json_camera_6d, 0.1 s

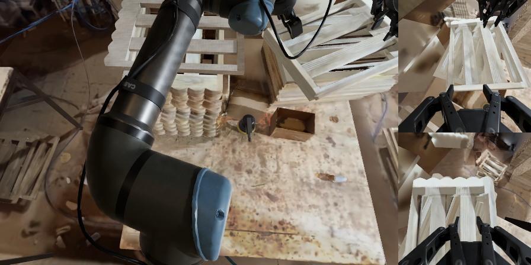R 550 -305 679, 29 28 92, 40 83 -38, 47. L 262 -314 665, 48 13 87, 36 87 -33, 74. Camera 829, -2 -41 -91
{"right": {"position": [0.550, -0.305, 0.679], "rotation": [0.869, -0.478, -0.131, 0.401, 0.834, -0.379], "gripper": 0.047}, "left": {"position": [0.262, -0.314, 0.665], "rotation": [0.798, -0.474, -0.373, 0.362, 0.871, -0.332], "gripper": 0.074}}

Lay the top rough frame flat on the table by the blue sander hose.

{"right": {"position": [0.549, -0.305, 0.679], "rotation": [0.869, -0.478, -0.130, 0.401, 0.833, -0.380], "gripper": 0.047}, "left": {"position": [0.306, -0.307, 0.680], "rotation": [0.726, -0.547, -0.418, 0.406, 0.830, -0.382], "gripper": 0.075}}
